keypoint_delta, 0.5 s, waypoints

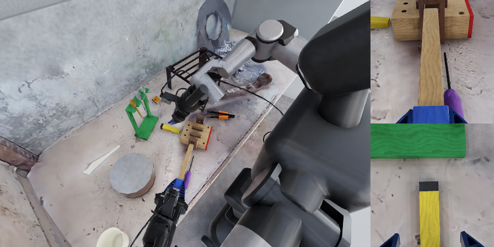R -63 643 478, -50 85 16, 31 0 95, 47. L -26 678 181, 29 32 90, 95 0 -31, 26. Camera 750, 0 82 57, 100 0 0

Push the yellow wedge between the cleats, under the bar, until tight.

R489526503489491508485492498 L504501513477501508525501492
